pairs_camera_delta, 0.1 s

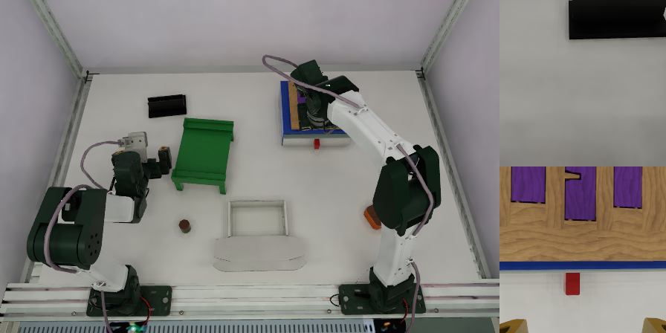R 183 -122 983, 18 5 98, 98 -11 -17, 49. L -293 -41 1046, -7 -58 81, 100 -9 2, 93. Camera 954, -1 -50 -87

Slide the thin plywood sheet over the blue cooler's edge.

R: position x=-4 y=-38 z=+32 rotation rx=+4.1 ry=+1.0 rz=-2.2 grip=+1 | L: rotation rx=+0.1 ry=+0.0 rz=+0.0
